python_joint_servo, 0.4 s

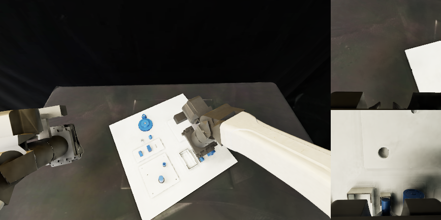R joints 25 109 79 -50 0 1, 314 -104 34, 15 7 -99, 41 -91 0, 11. L joints 9 81 60 -34 0 0, 329 300 113, 57 9 -82, 15 -99 0, 21. Camera 173 26 553, 56 -3 -83, -7 -100 -1
right.servo_j([0.439, 1.908, 1.377, -0.874, 0.002, 0.012])
right.gripper.move(0.011)
left.servo_j([0.150, 1.410, 1.050, -0.596, -0.003, -0.001])
left.gripper.move(0.021)

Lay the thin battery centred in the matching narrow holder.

right.servo_j([0.439, 1.918, 1.385, -0.861, 0.005, 0.011])
right.gripper.move(0.000)
left.gripper.move(0.022)
